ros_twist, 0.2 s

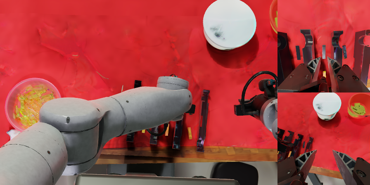R 261 -283 163, 33 5 -94, 15 -99 0, 43. L 248 -76 17, 4 -6 -100, -14 -99 6, 18. Camera 98 14 1086, 19 1 -98, 4 -100 0

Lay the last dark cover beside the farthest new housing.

right_twist: {linear: {x: 0.000, y: 0.000, z: 0.000}, angular: {x: 0.00, y: 0.00, z: 0.00}}
right_gripper: {position: 0.044}
left_twist: {linear: {x: -0.003, y: 0.028, z: 0.134}, angular: {x: 0.00, y: 0.00, z: -0.01}}
left_gripper: {position: 0.018}
